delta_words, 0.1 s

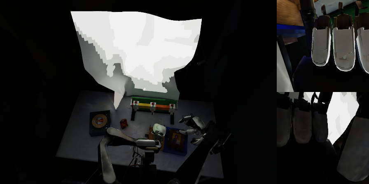R 265 1050 437, -99 0 10, -10 6 -99, 44, tips 43 106 70, 46 37 77, 26 76 7, 41 75 -8, 54 72 -21. L 136 1252 431, 51 85 -11, 17 3 99, 33, tips 47 -99 67, 45 -41 71, 25 -71 7, 30 -78 -18, 50 -69 -22. Camera 1288, -1 83 56, 100 2 0

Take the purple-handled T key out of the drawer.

R right 0 open 6t500499500 L right 1 down 6 near 1 tipaway 0 open 6t500501500i500499500r500500500
